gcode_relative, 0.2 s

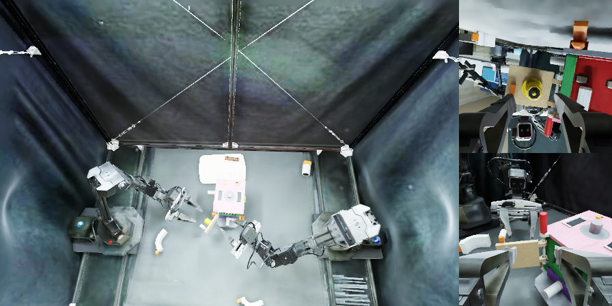R 6 5 170, 58 77 -26, 80 -60 -1, 46. L 56 131 105, -43 -89 -13, 90 -41 -13, 44. Camera -212 12 1254, 44 -1 -90, 2 -100 2

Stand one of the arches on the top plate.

T1 G91 G1 X-19.9 Y-11.4 Z-7.7 A-0.6 B4.1 C8.4 S46.3
T2 G91 G1 X-3.6 Y11.4 Z-2.5 A5.3 B-5.5 C5.7 S45.6
